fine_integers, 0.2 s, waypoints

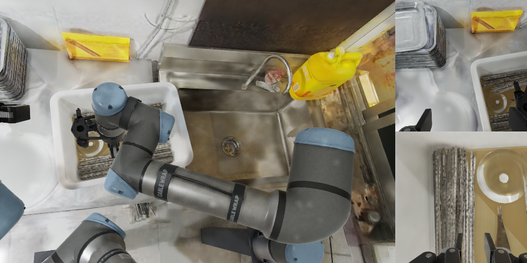R 382 211 101, -9 -1 -100, 99 14 -9, 28. L 375 424 416, 47 0 -88, -1 -100 -1, 88. Camera 146 196 955, 30 -30 -91, -10 -95 28
38163,21051,10098,-20165,-23301,1032,2791,37485,42444,41601,-30407,235,-7571,8758

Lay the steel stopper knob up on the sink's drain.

38260,21437,9861,-20189,-23331,979,2868,37484,42444,41604,-30406,234,-7572,8760
